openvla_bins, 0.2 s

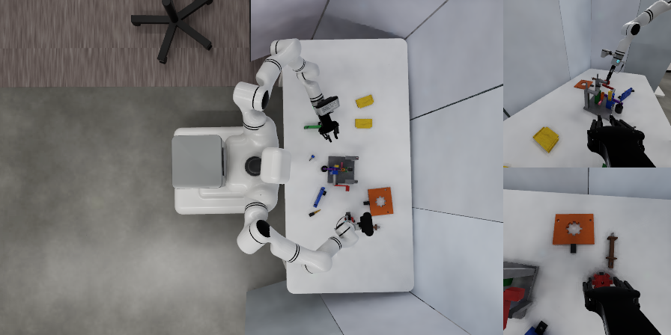R 450 253 1983, 26 0 97, 13 99 -4, 58. L 359 -131 1910, 41 79 45, -88 47 -2, 19. Camera 2007, 0 -3 -100

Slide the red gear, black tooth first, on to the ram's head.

128 128 128 128 128 128 255 128 128 128 128 128 128 81
